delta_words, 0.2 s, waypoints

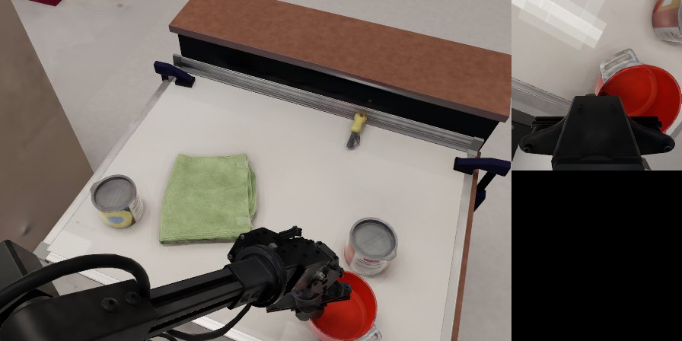R 65 537 168, 12 99 2, 99 -12 12, 4. Camera 607, 0 82 58, 100 0 0

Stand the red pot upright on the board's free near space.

R right 2 down 10 near 5 cw 1 tipleft 1 close 4
